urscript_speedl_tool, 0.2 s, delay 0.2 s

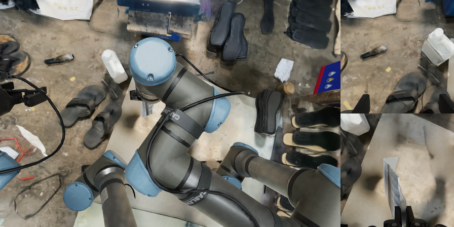R -3 583 79, 0 100 -4, 99 0 12, 9. L -373 558 102, 3 90 44, 99 3 -13, 88. Camera 949, 10 99 4, 100 -10 0

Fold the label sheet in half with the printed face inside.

speedl(in_tool([0.000, 0.064, -0.002, 0.00, 0.00, 0.00]), a=5) # right
rq_move(255) # right
speedl(in_tool([0.007, -0.023, 0.047, -0.04, -0.06, 0.16]), a=5) # left
rq_move(0) # left
